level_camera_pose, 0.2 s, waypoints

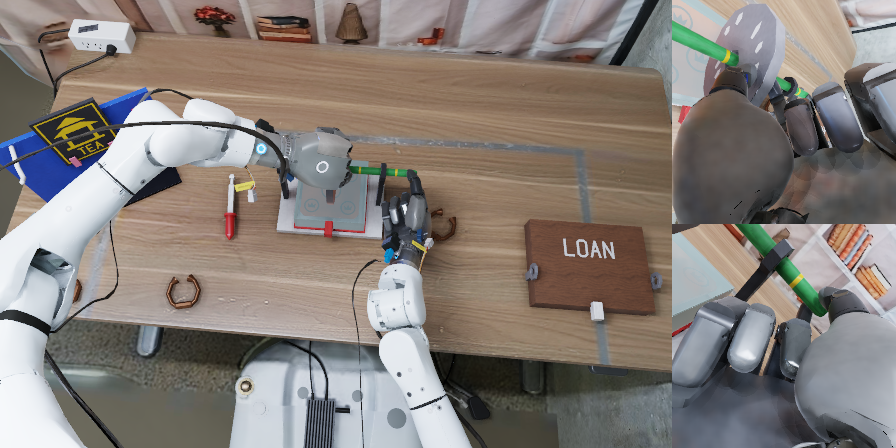R 145 884 480, -20 -37 91, -2 -92 -38, 11, tips -55 -154 228, -55 -174 228, -28 -136 138, -7 -141 132, 7 -153 121. L -9 840 476, 14 73 67, 99 -12 -8, 11, tips -60 156 217, -60 177 218, -32 148 126, -15 158 120, 5 161 111. Camera 1036, 0 92 39, 100 0 0
R536721370480463591498408462011t500500500i500500500m500500500r500500500l500500500 L498710369514573567599488492011t500500500i500500500m500500500r500500500l500500500

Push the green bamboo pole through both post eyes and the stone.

R531721370479462590498408461034t499502501i500499500 L498710369514573567599488492034t499499501i499502501
